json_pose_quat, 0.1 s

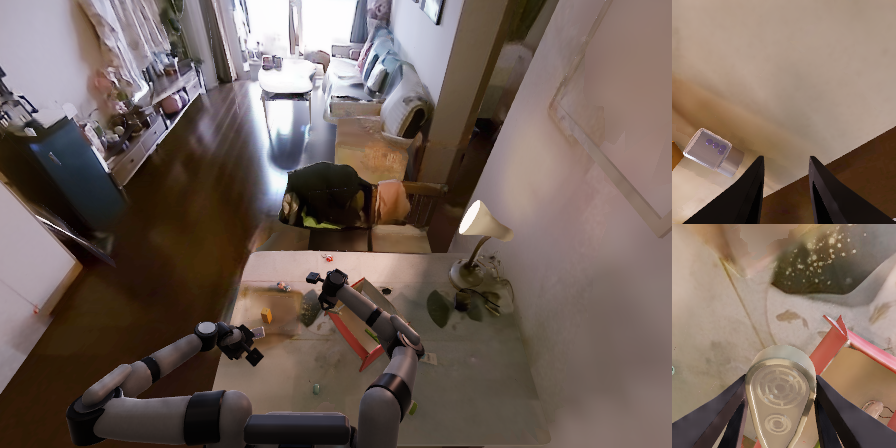R 489 -32 163, -7 28 -96, 89 -42 -19, 42. L 313 253 134, 0 -4 -100, -80 60 -2, 28. Camera -117 -56 1207, 71 -1 -71, 1 -100 2
{"right": {"position": [0.489, -0.032, 0.163], "rotation": [0.138, -0.840, -0.523, -0.042], "gripper": 0.042}, "left": {"position": [0.313, 0.253, 0.134], "rotation": [0.010, 0.444, -0.896, 0.018], "gripper": 0.028}}

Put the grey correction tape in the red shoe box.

{"right": {"position": [0.508, -0.092, 0.173], "rotation": [0.152, -0.831, -0.532, -0.059], "gripper": 0.000}, "left": {"rotation": [0.010, 0.445, -0.895, 0.018], "gripper": 0.029}}
